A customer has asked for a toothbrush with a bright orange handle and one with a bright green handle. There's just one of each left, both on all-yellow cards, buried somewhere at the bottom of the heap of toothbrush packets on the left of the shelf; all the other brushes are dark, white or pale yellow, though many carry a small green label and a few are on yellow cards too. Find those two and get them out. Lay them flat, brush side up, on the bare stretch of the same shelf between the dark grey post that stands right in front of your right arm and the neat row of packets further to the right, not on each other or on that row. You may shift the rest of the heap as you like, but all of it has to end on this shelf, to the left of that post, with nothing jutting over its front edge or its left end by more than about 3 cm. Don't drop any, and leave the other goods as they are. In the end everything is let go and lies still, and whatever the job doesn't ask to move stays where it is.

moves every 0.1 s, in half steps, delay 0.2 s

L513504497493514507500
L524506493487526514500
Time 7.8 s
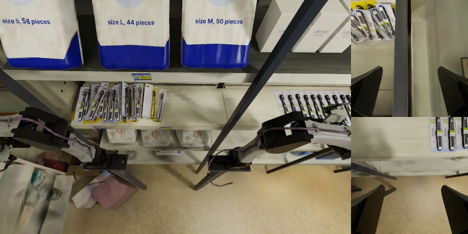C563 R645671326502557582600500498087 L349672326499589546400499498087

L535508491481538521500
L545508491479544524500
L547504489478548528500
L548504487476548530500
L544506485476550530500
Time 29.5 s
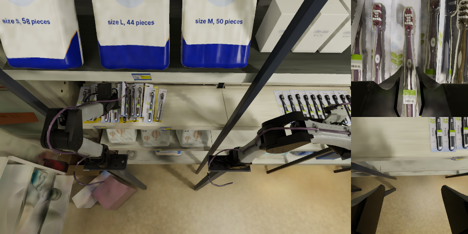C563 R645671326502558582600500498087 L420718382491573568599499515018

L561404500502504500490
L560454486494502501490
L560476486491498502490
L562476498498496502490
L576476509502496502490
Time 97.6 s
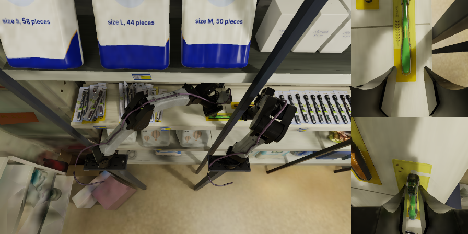C563 R600725365500597524498523403016 L562708362575566498499497400043

L501504504
L501504504
L501504504
L501504504
L501504504
L501504504
L502504502
L502506502
L500506502
L500506500
R515478499 L500506500
R527452499 L500506500
R553444499 L500504500
R580438500 L500504500
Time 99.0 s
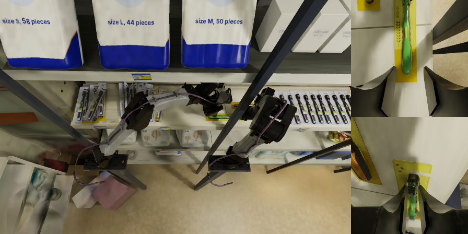C563 R600725365500597524498524403016 L563708363575566498499498400043

R565452493 L500504500
R559474483495494503490 L500504500
R557486481494490507490 L500504500
R575488485497490505490 L500504502
R561482490501492504490 L500504500
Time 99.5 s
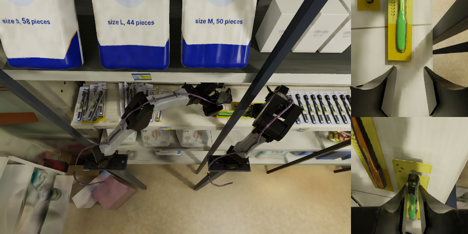C563 R614720366503597524496524403016 L563708363575566498499498400043

R557478493503490505490 L500504500
R558480496505490507490 L500504502
R576482499505490507490 L500504502
R572490498505492507490 L500504500
R556496503505492507490 L500504500
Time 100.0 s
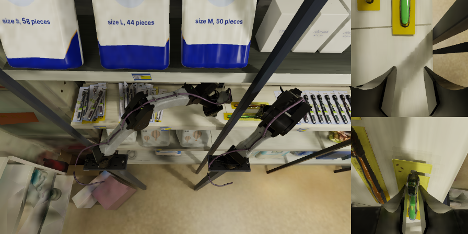C563 R629722364504597522497522403016 L563708363575566498499498400043

R542500506505490507490 L500504502
R541504510503492507490 L500504502
R532502504503494505490 L500504500
R520502500502494502490 L500504500
R511502494502496502524 L500504500
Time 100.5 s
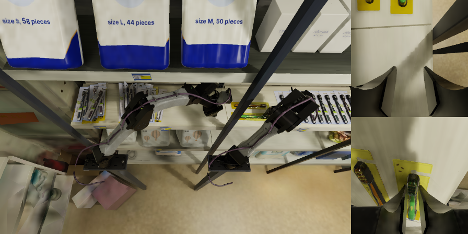C563 R639725366501597523497523403016 L563708363575566498499498400043

R511502494500496502524 L500504502
R511500494500496502520 L500504500
R509502486 L500504500
R509502486 L500504500
R507502485 L500504500
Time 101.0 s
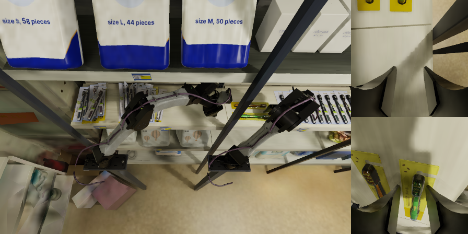C563 R640725368500597526498526403038 L563708363575566498499498400043

R507502485 L500504500
R508462463 L500504500
R508424440 L500504500
R524394415502496500521 L500504500
R537366401510496500521 L500504500
R532378433513494495512
R509406467513492497500 L500504500
R483438492509488504500
R475452503507488506500
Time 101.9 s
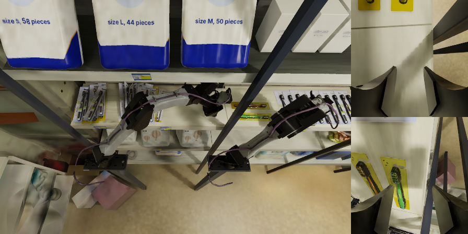C563 R648715353503597525494525403059 L563708363575566498500498400043

R481452504507490504500
R484452507510492502500
R487452505510494502500
R486452507510494502500
R487452505510494502500
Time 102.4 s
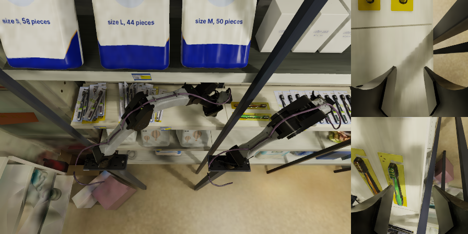C563 R647714352502597525496525403059 L563708363575566498500498400043

R487452505510494502500
R487452505510494502500
R487452505510494502500
R487452505510494502500
R491454506508494502500
R495462505506496499500
R496478501
R493494496
R495496497
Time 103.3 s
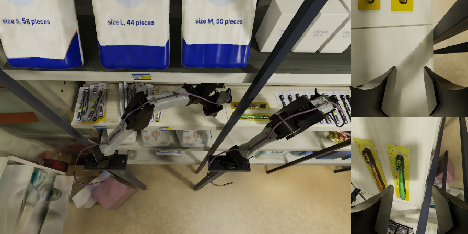C563 R646708353501596529498529404059 L563708363575566498500498400043

R496496497
R496496497
R496496497
R496496497
R496496497
R496496497
R496496497
R498496498
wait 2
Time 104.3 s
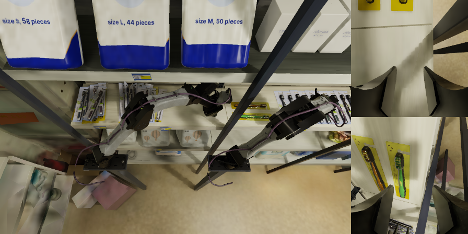C563 R646708353500596529498529404059 L563708363575566498500498400043

hold
hold
hold
hold
hold
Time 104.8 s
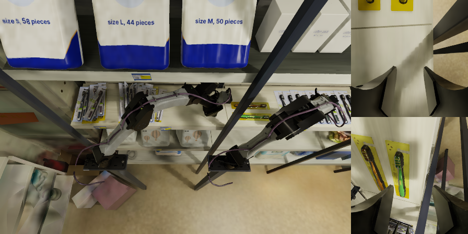C563 R645708353499596529498529404059 L563708363575566498500498400043

hold
hold
hold
hold
hold
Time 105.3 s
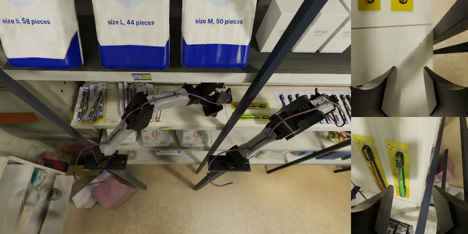C563 R645708353500596529499529404059 L563708363575566498500498400043

hold
hold
hold
hold
hold
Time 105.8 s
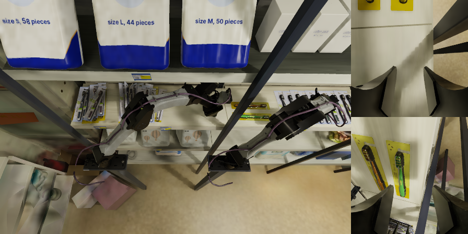C563 R645708353500596529499529404059 L563708363575566498500498400043

done
